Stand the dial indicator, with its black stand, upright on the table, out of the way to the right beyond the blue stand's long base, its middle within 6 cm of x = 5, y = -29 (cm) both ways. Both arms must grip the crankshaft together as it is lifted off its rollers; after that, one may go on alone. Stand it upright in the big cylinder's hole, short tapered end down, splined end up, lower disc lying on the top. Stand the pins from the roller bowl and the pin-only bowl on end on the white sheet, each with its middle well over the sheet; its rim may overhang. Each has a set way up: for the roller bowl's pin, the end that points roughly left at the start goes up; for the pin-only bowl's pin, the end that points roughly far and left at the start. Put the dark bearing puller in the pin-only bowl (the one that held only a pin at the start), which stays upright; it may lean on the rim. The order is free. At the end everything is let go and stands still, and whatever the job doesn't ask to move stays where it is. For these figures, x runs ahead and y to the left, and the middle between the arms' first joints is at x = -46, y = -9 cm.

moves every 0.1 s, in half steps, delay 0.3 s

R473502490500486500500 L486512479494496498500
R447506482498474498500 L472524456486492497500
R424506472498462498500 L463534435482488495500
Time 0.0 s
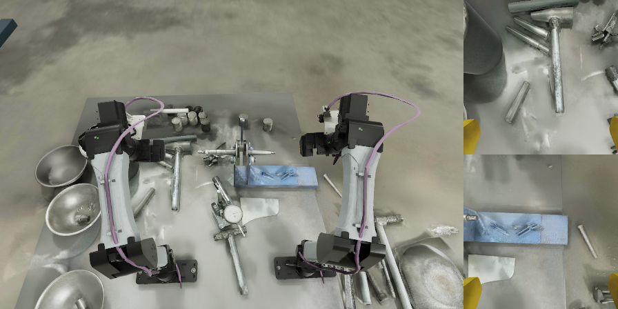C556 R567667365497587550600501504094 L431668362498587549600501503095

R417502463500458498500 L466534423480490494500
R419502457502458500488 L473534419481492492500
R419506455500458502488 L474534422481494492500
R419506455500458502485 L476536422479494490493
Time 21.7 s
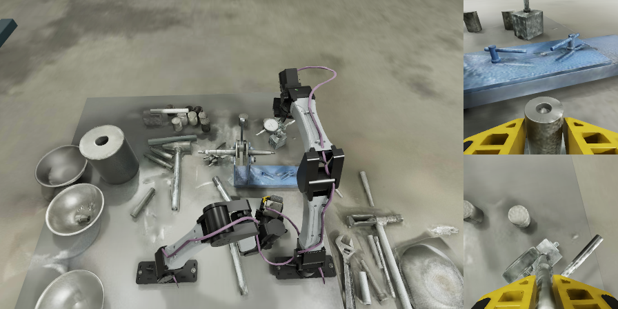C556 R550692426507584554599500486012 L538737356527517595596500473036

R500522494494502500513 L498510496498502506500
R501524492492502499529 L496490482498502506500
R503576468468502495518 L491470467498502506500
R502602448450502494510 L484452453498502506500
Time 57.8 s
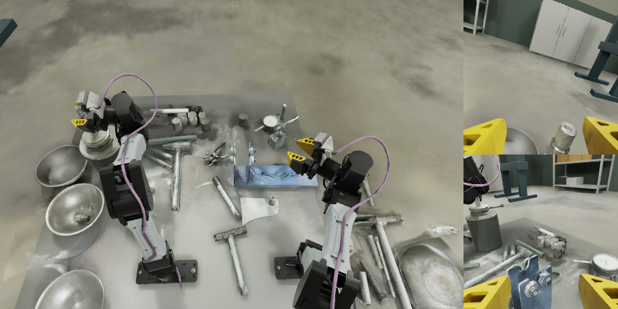C556 R544664364423500564564501577050 L375654391400491501504467594056

L514616527437500485500
L537574515451500488500
L556536505463500491500
L562520497470500494500
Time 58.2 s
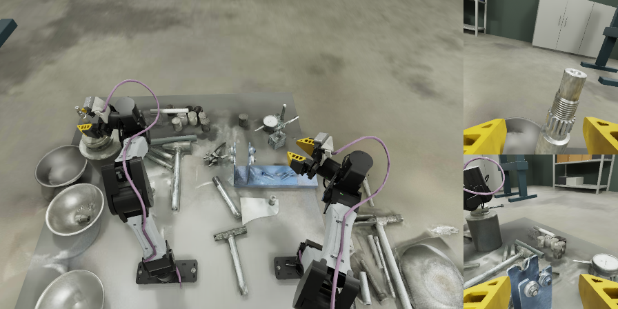C556 R544664364423500564564501577050 L374668394400496502503483598056

L559514489472498496500
L555504485474496496500
L561502493466506497500
L568504504456520496500
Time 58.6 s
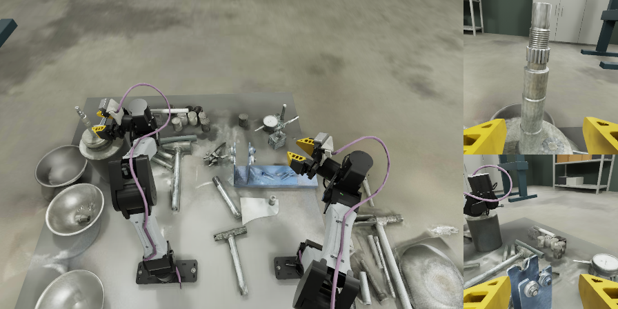C556 R544664364423500564564501577050 L385672397400498505506489599056

L569518514448530498500
L566530524442538497500
L562542531442544495500
L563550537442546493500
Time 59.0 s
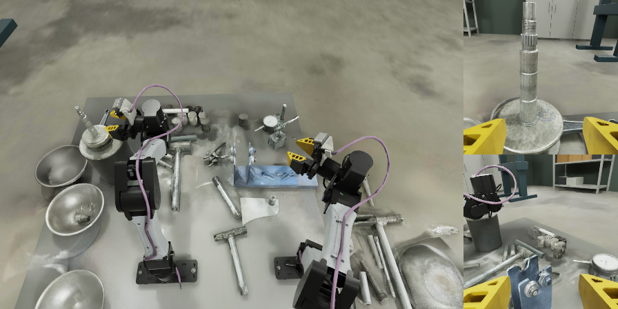C556 R544664364423500564564501577050 L396672398401499513513495599056

L565554537445548491500
L569556536445548489500
L570558532445548487495
L570556530447548486495
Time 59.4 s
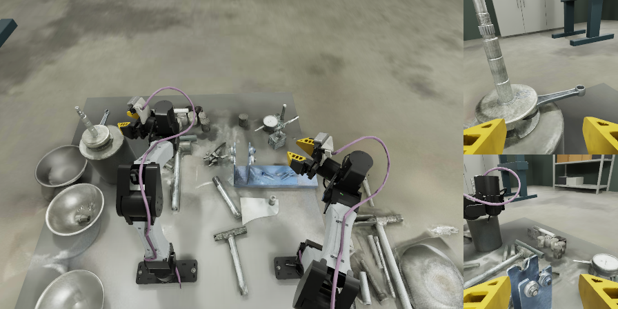C556 R544664364423500564564501577050 L406676404406505534534511593056

L568550526447546484495
L568544524449544484500
L571546518447544484500
L571552514445542483500
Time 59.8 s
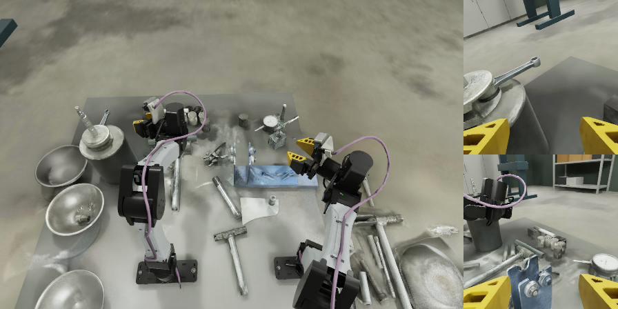C556 R544664364423500564564501577050 L417684411417518553556525579050

L571560510443542483500
L572568508441540483500
L574580504437540485494
L576590500433540484494
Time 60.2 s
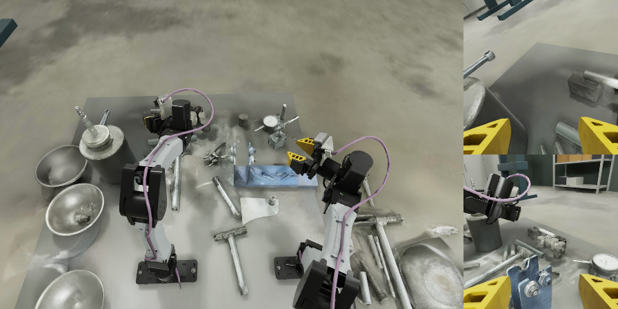C556 R544664364423500564564501577050 L428686417433533566574530561049

L579590492433542486494
L581586489433542486500
L582582483435542487500
L582580479435542487500
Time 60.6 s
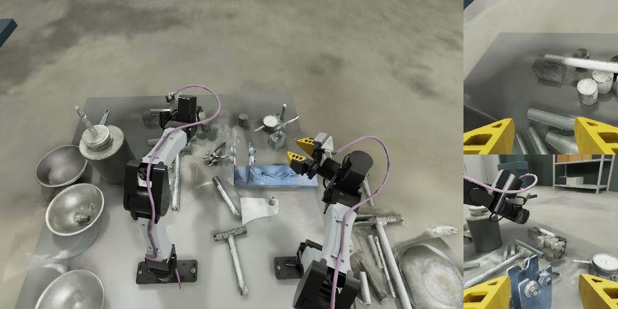C556 R544664364423500564564501577050 L440693423450550571587531539042

L581582471435542489500
L579582464433544488500
L578582458433544490500
L576582454435544491500
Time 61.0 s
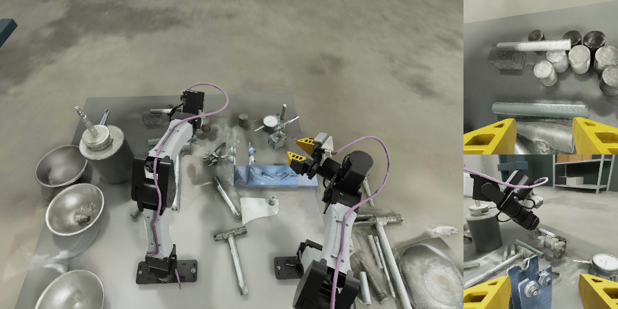C556 R544664364423500564564501577050 L453699427469566569595528515041

L575582446435544491500
L575582440435546491500
L568580435439544491500
L556574432443540491500
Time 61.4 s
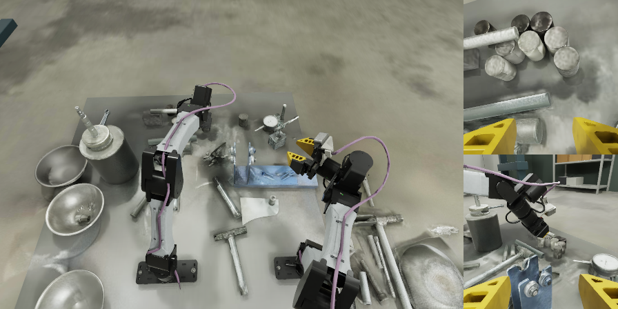C556 R544664364423500564564501577050 L466707429488579560597522490041

L544566431446536494500
L525548436456526498500
L517544437460522499500
L511542437464518499500
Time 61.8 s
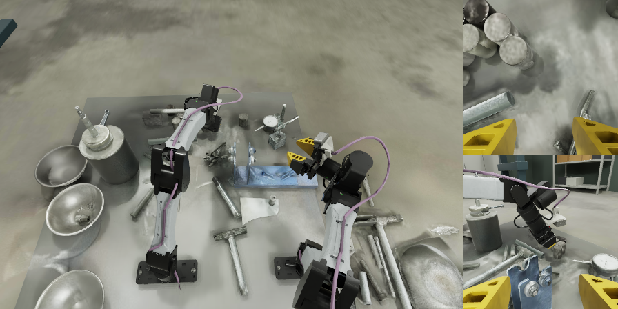C556 R544664364423500564564501577050 L477715428504588547594513469041

L511542443466518499500
L509542445466516501500
L506542446468514501500
L506538446468514501500
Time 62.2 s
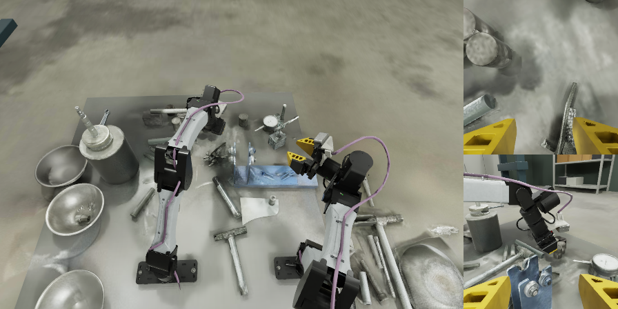C556 R544664364423500564564501577050 L480718427510590542592508461041

L506536446468514501500
L506534446470512502500
L502532446470510502500
L498526446472508504500
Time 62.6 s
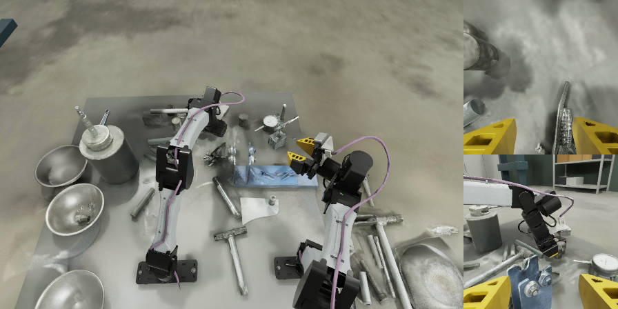C556 R544664364423500564564501577050 L482721427513592538590505456041

L494524445472506504500
L492524447471506506500
L492524447473504506500
L492524449473504506500
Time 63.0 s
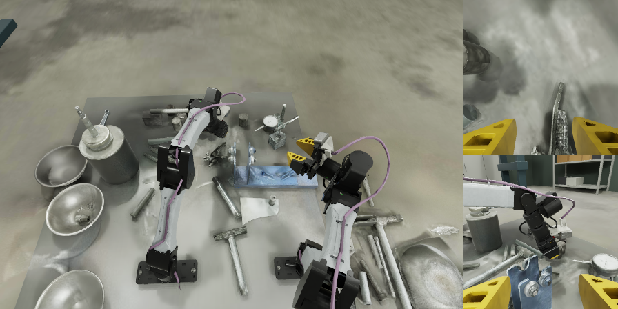C556 R544664364423500564564501577050 L483722426515592537589503454041

L492522449474504504500
L492520455478502504500
L491516461480502504500
L493510467486500505500
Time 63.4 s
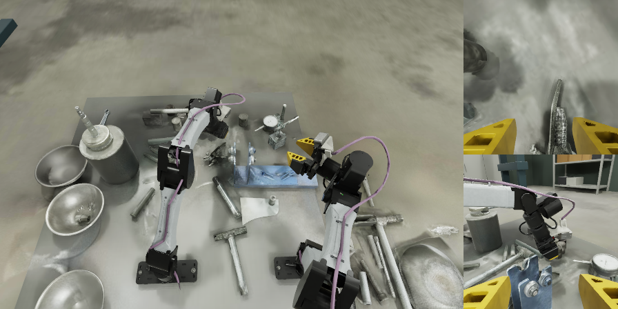C556 R544664364423500564564501577050 L483723425516593533588502453041

L494508475488500503500
L495504484492500501500
L497502490
hold
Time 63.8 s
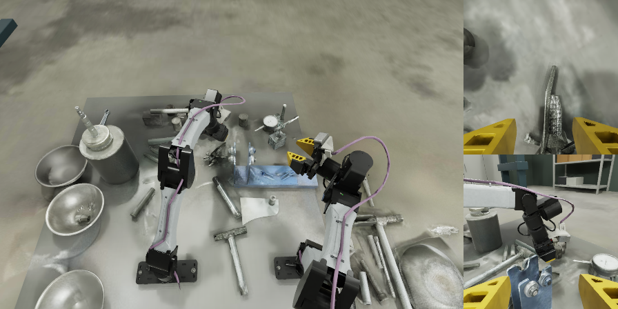C556 R544664364423500564564501577050 L483725421515595527588500452041

hold
L500498504
L500498504
L500498504
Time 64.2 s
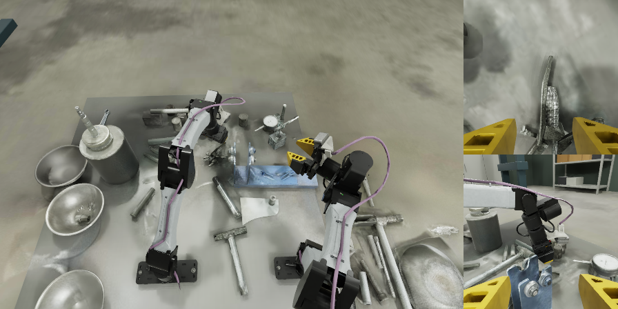C556 R544664364423500564564501577050 L482725419514596524588499452041

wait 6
L508526503504504500500
L518552505506510499500
L516578501504510500500
L516580497502510500500
L516562503504506498500
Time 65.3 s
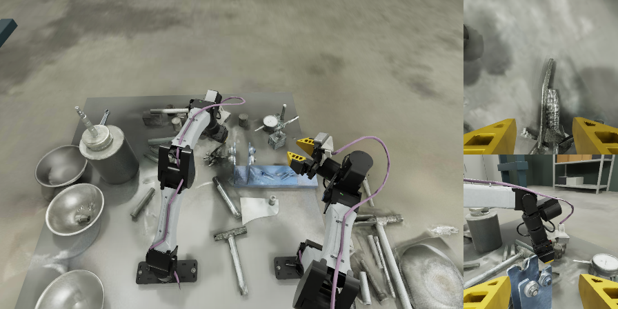C556 R544664364423500564564501577050 L483728420515596525587499451041

L512552505504504498500
L506542502
L504536498
L504524496
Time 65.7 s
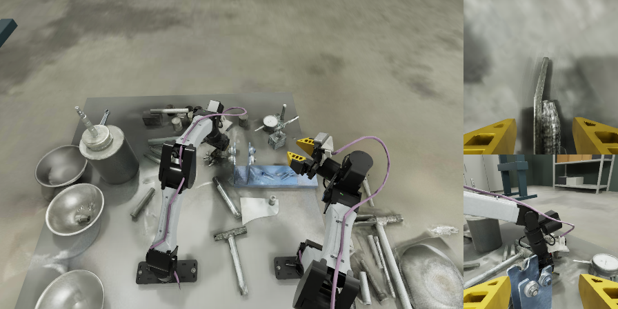C556 R544664364423500564564501577050 L484739419515596524585499448041

L502518496
L502512496
L502512494
L503512492
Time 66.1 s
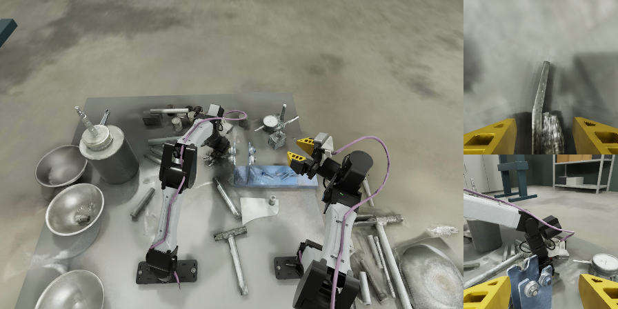C556 R544664364423500564564501577050 L484742420516596525585500448041

L503512490
L503510492
L502506494
L500502498500500500469
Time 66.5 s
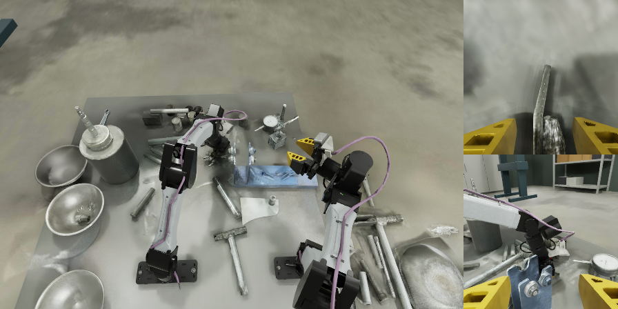C556 R544664364423500564564501577050 L484743420516595525585500448041

L500502500500500500469
L500500500500500500485
L500500500500500500488
L498500500500500500488
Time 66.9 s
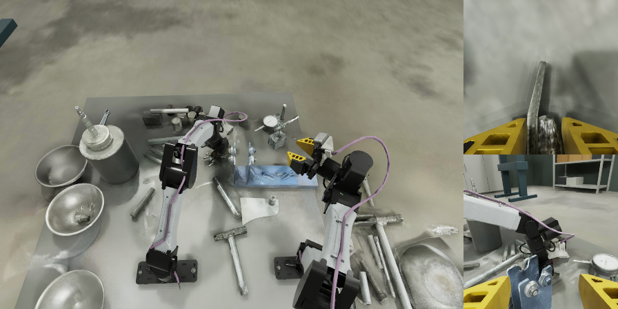C556 R544664364423500564564501577050 L485744419516596525585500447023

L498500500500500500488
L500490500
L500482500
L500454500
L500428500
L500404502
L501386508
L501380506
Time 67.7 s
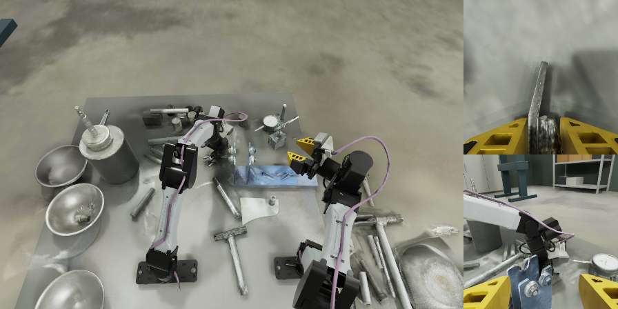C556 R544664364423500564564501577050 L484742418515596522585499447023

L500380500
L498410498
L499444494
L497476490
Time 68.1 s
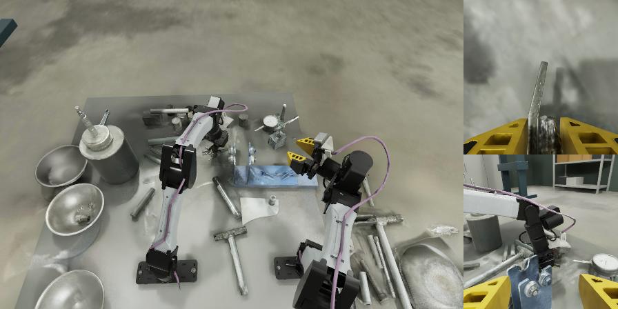C556 R544664364423500564564501577050 L485728420516596524585499447023

L497482492
L498478498
L500472504
L501470506506500499490
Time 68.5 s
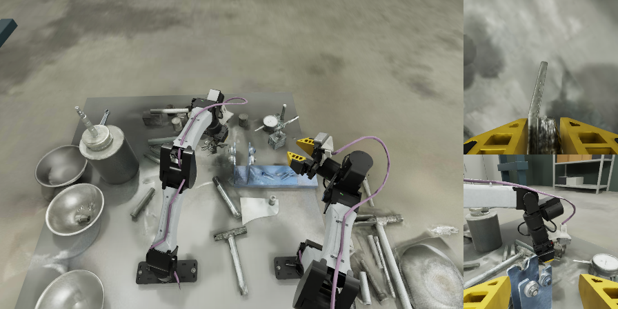C556 R544664364423500564564501577050 L485725419515596522585499447023

L501470508506500499490
L501476506
L500488502
hold
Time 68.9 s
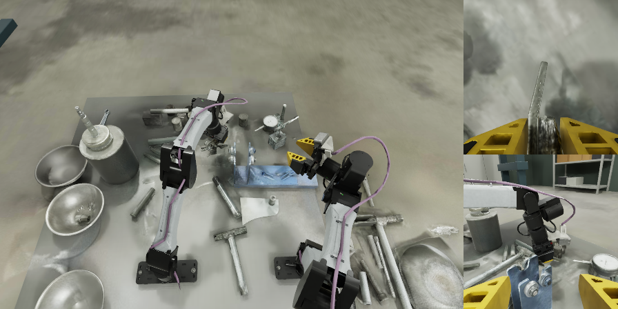C556 R544664364423500564564501577050 L485723419515596523585499447023

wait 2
L478496478494496501490
L457494458488494501490
L439490441484490501490
L429474440486488499490
